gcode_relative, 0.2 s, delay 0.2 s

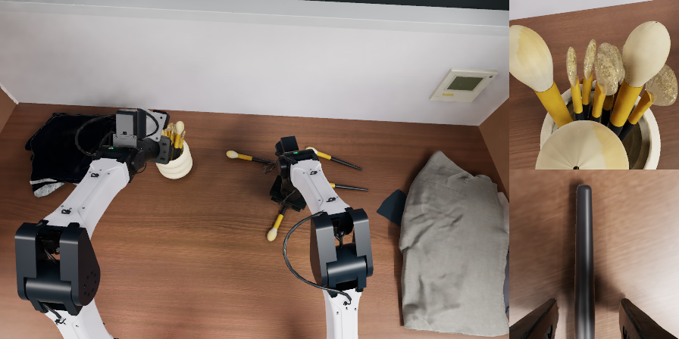R 433 -142 16, 0 0 -100, -37 -93 0, 39. L 541 214 137, 65 -12 -75, -17 -99 1, 13. Camera 65 -45 903, 47 0 -88, 5 -100 2

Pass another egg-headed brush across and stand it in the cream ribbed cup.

T1 G91 G1 X0.0 Y0.0 Z0.0 A0.0 B0.0 C0.0 S0.0
T2 G91 G1 X-4.2 Y0.5 Z7.5 A-0.5 B0.6 C0.0 S26.6
